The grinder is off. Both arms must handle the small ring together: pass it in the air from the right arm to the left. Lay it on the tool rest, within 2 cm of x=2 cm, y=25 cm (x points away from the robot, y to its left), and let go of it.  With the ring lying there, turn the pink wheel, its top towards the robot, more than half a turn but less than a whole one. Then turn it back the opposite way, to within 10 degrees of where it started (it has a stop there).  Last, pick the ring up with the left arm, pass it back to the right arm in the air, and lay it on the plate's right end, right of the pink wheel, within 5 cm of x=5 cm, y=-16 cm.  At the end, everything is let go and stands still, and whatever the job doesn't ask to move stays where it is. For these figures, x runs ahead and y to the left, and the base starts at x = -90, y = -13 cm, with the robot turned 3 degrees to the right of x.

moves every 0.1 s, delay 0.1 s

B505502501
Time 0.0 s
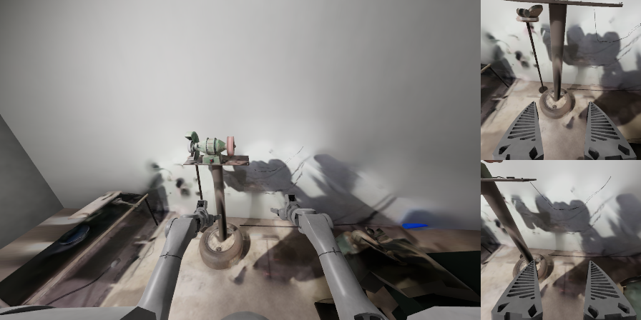C524 R564657415500561579600499501119e553604265 L454666410504566575600496499119e438604265 E500524

B509504501
B514505500
B518507500
B519508501
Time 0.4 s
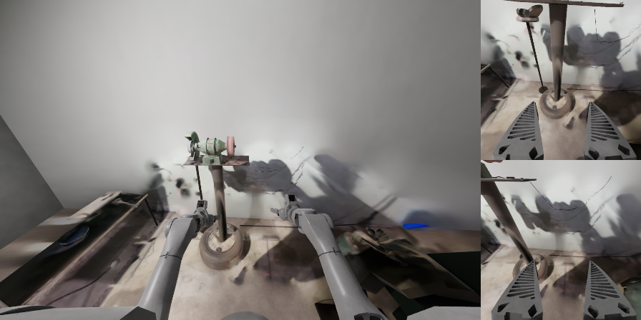C524 R564659415499561579600499502119e554605266 L454668410503566575600496499119e440606265 E500524

B520508501
B520508501
B520508501
B521508501
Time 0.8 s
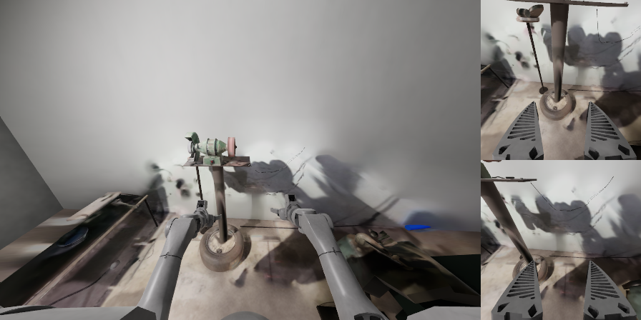C525 R564661415500561579600499501119e553608266 L455670411504566575600496498119e438608266 E500524

B521509501
B521509501
B521509501
B520508500
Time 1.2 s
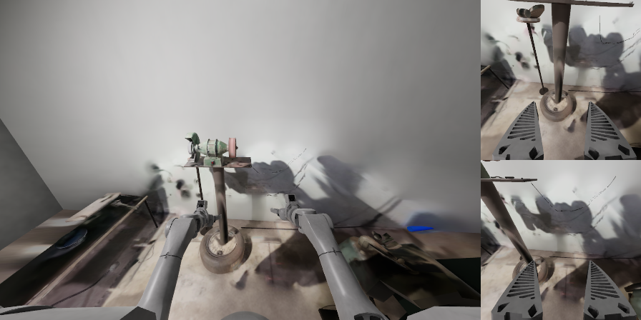C525 R565662415499561579600499502119e556608266 L455671410503566575600496500119e441608264 E500524

B520508501
B520508501
B520508501
B521509500
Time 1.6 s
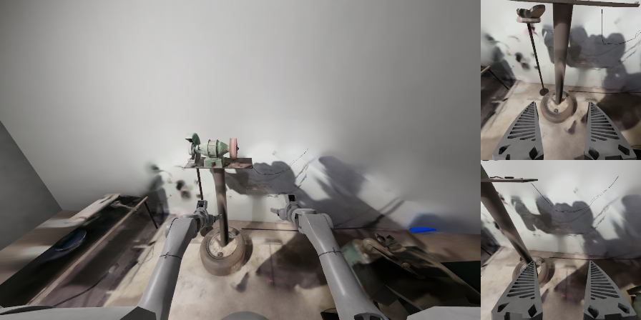C524 R564659417499561579600499502119e554606267 L455669412504566575600496499119e440606267 E500524

B521509500
B521509501
B520508501
B520508501
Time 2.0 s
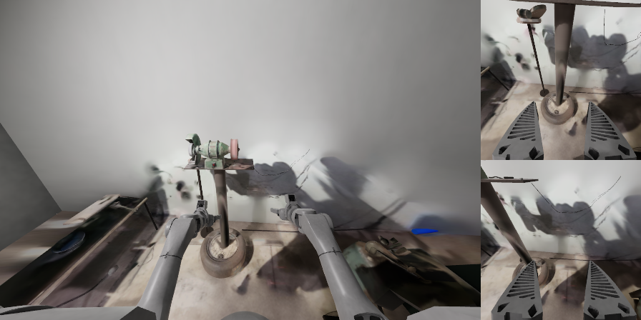C524 R563657418499561579600499502119e555604268 L454667412503566575600496500119e440604266 E500524

B520508501
B520508501
B521509501
B521509500
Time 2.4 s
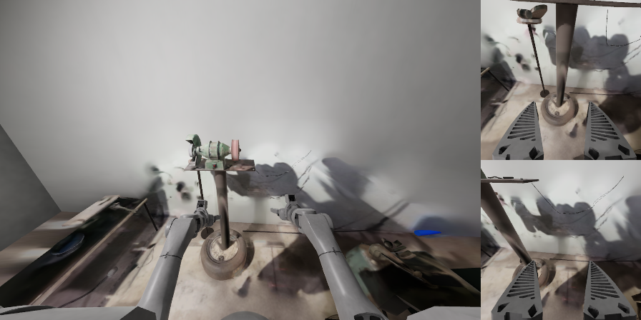C524 R564657417500561579600499501119e553603267 L454666412504566575600496499119e439604267 E500524

B521509500
B521508501
B520508501
B520508501
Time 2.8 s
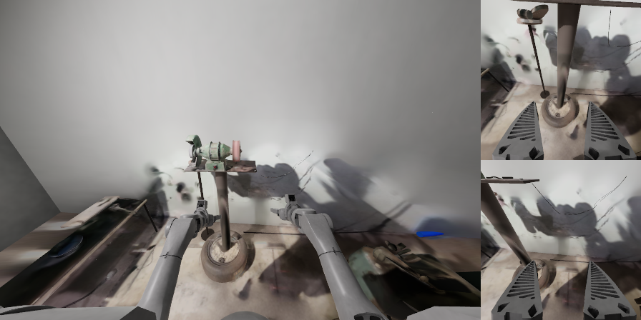C524 R561658417499561579600499502119e552604267 L452667411503566575600496500119e438605266 E500524

B520508501
B520509501
B521509500
B521509500
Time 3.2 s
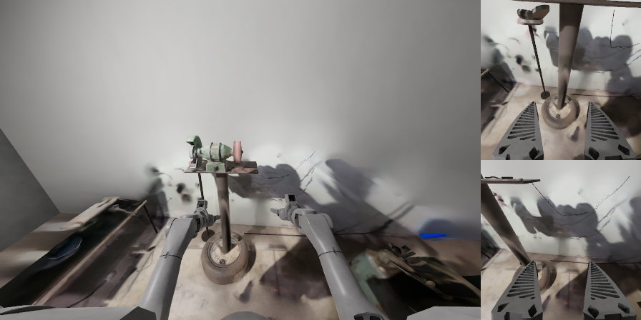C525 R562662415499561579600499502119e553608265 L453671410504566575600496499119e438609265 E500524

B521508501
B521508501
B520508501
B520508501
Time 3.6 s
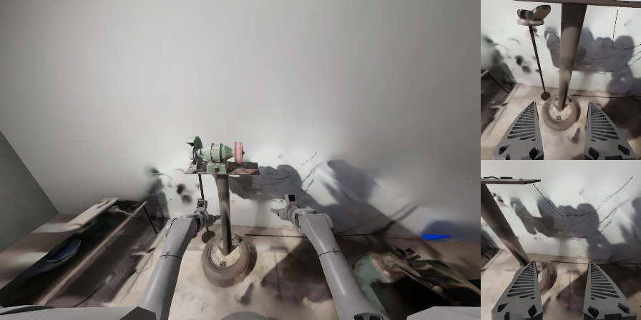C525 R563662412499561579600499502119e553609262 L454672407503566575600496499119e439609262 E500524

B520508501
B520508500
B520509500
B521509501
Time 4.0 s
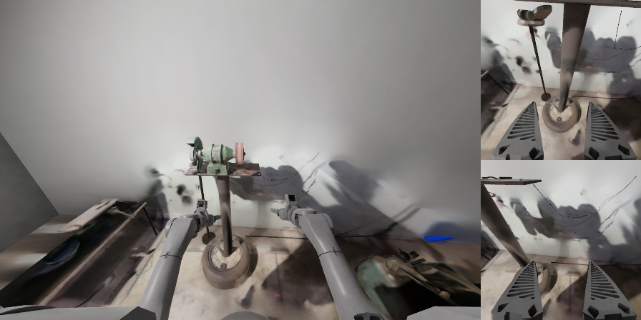C524 R563658417500561579600499501119e552605267 L453668412504566575600496499119e438605267 E500524

B521509501
B521509501
B521508501
B520508501
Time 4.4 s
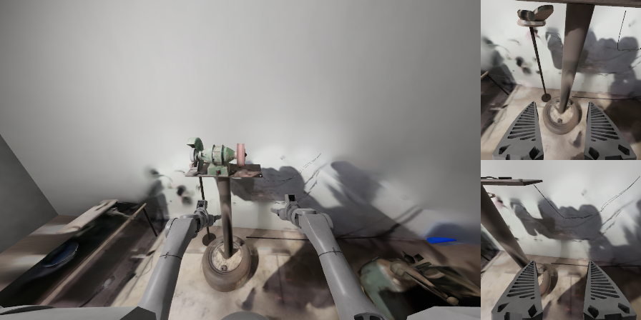C524 R563654420498561579600499503119e555600271 L454663414503566575600496500119e440601269 E500524

B520508500
B520508500
B520508501
B521508501
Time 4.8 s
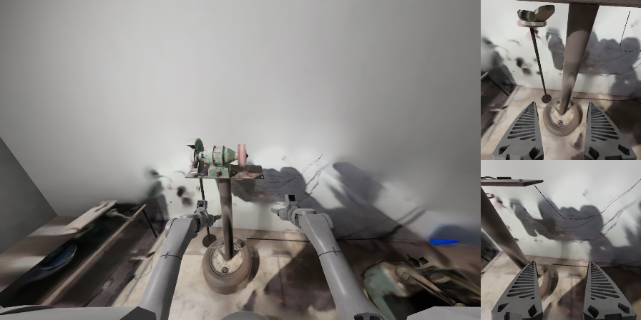C523 R562654418499561579600499502119e552601268 L453664412503566575600496499119e438601267 E500524

B521509501
B521509501
B521509501
B520509501
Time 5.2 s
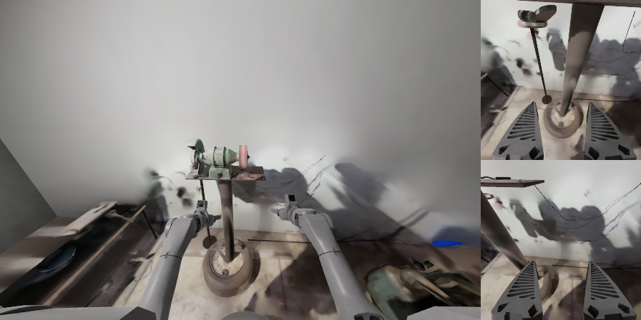C524 R559655416500561579600499501119e549601266 L450664411504566575600496499119e434602266 E500524

B520508500
B520508501
B520508501
B520508501
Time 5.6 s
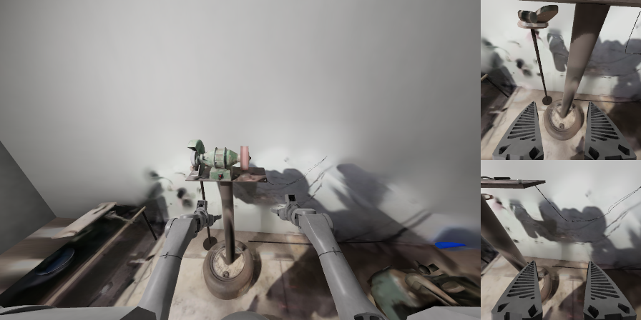C524 R564658413499561579600499502119e554604263 L454667408504566575600496499119e439605262 E500524

B516507500
B511505500
B507503500
hold
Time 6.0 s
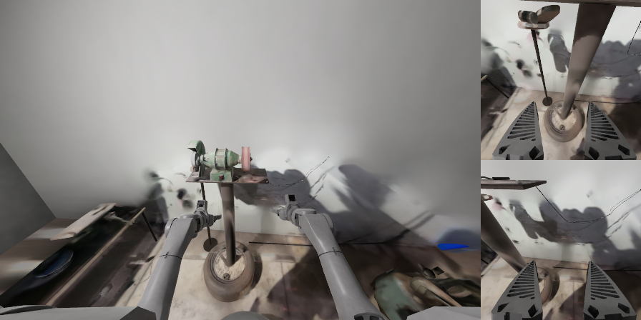C524 R562657418499561579600499502119e552603268 L453666413504566575600496499119e438604267 E500524

hold
hold
hold
R498492501503497501460
R495484503506495502460
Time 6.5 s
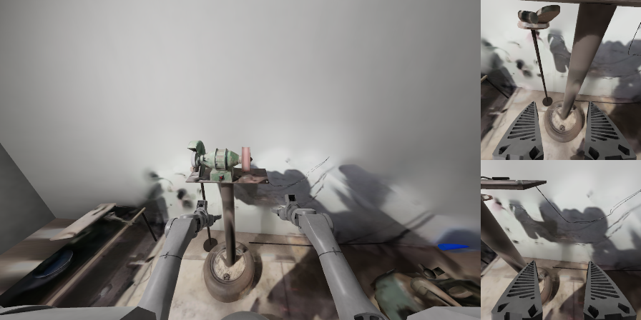C524 R562656418499560580600499502109e553604267 L453666413504566575600496499119e438604267 E500524

R493473503510492503460
R492465504513489504460
R493463504514488504463
R492463504514488503487
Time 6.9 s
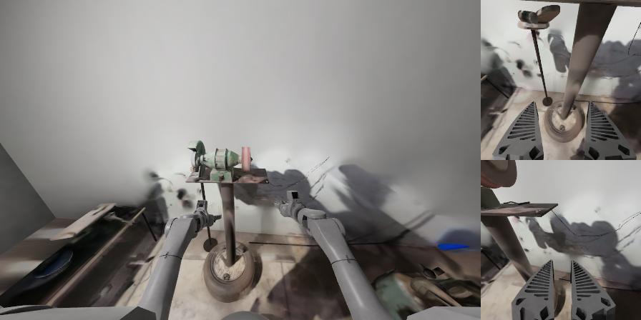C524 R558646420487549586599503514041e558605264 L453666413504566575600496499119e438604267 E500524

R491462504514488503500
R492463504513487504500
R493463504513487504500
R493462506514488504500
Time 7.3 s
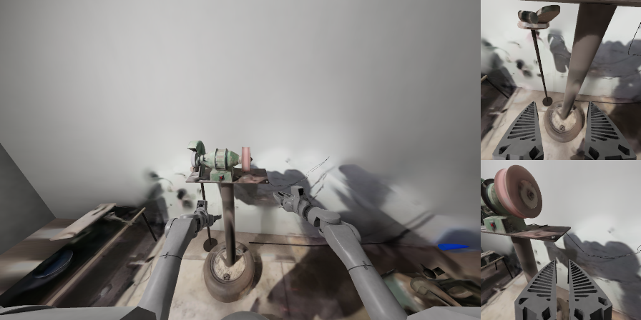C524 R553630422468530590595504532028e567605261 L453666413504566575600496499119e438604267 E500524

R490463510514490504500
R489466514512491503500
R490478516508494502500
R492489515504497501500
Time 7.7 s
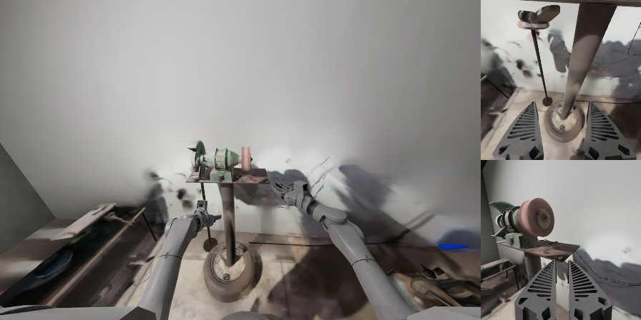C524 R549616427452511587588501548028e570604267 L453666413504566575600496499119e438604267 E500524

R491495511
R492496509
R493498507501499501500
R495499506
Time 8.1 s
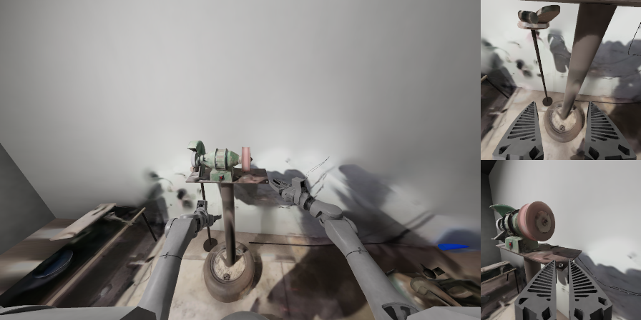C524 R546614431451508587587501549028e570602273 L453666413504566575600496499119e438604267 E500524

R495499505
R494498504
R494499504501499499500
R495500504
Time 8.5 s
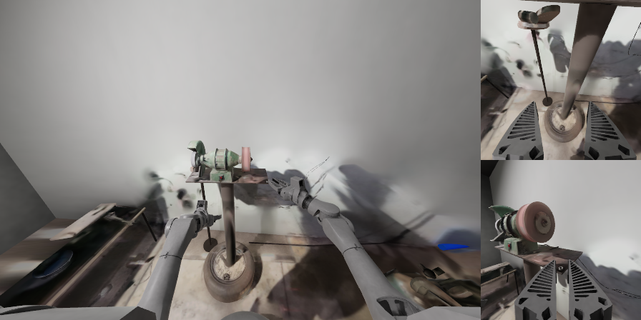C524 R545613433450508586587501550028e569602275 L453666413504566575600496499119e438604267 E500524

R496499503
R496499501
R497501500
R498501500
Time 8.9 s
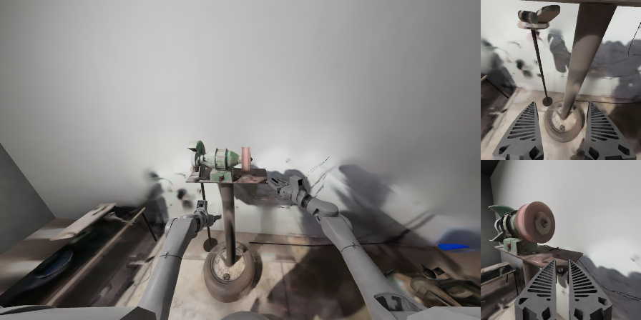C524 R544613434450507586587500550028e569601276 L453666413504566575600496499119e438604267 E500524

R498501500
R498501499
R498501499
R497501499
R497501499
R498501499
R498501499
R498501499
R498501499
R498501499
R498501499
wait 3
R498501501
R498502502
R498502503
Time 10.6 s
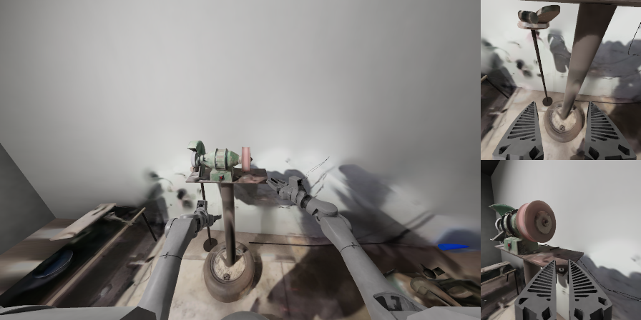C524 R544613434450508586586500551028e569601276 L453666413504566575600496499119e438604267 E500524

R498502504
R498502505
R499500504
R499500504
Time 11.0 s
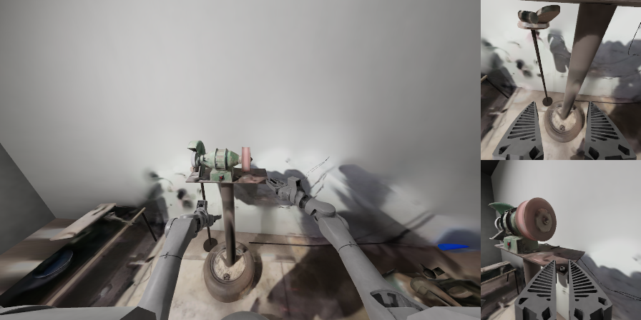C524 R542615435449508586586500551028e568601278 L453666413504566575600496499119e438604267 E500524

R499501504
R499502505500500501500
R500501504
R498500503
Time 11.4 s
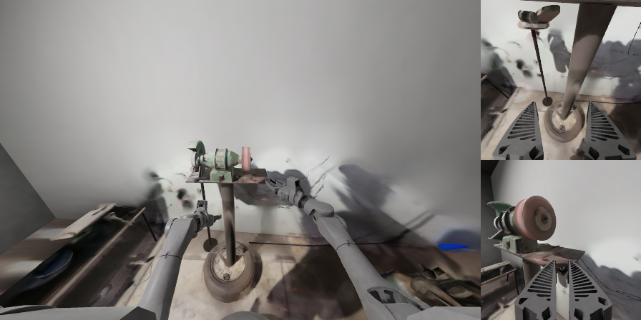C524 R542616437449508586586500551028e567600279 L453666413504566575600496499119e438604267 E500524

R497500504
R498501505
R499500504
R499501503
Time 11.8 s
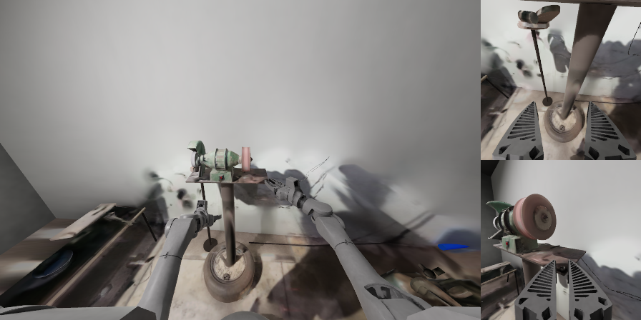C524 R541617438449507586586501551028e567600280 L453666413504566575600496499119e438604267 E500524

R499502504
R499502504
R499500503
R500500502
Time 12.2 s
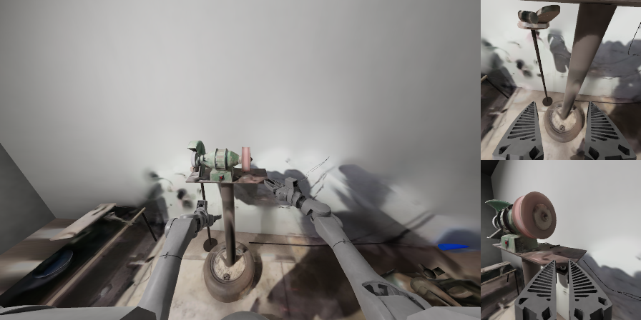C524 R540618438449507586586501551028e566599281 L453666413504566575600496499119e438604267 E500524

R501501502
R501501502
hold
R501501501
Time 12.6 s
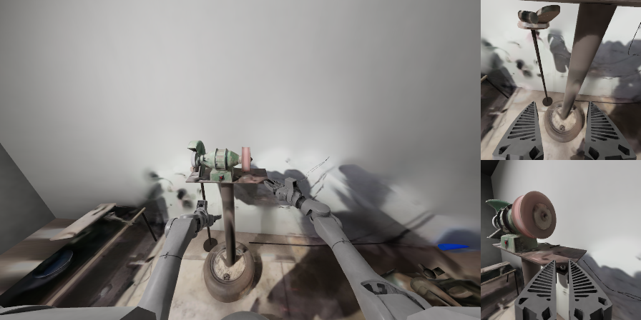C524 R540618439449507586586500551028e566599282 L453666413504566575600496499119e438604267 E500524

R500500500
hold
hold
R501502500
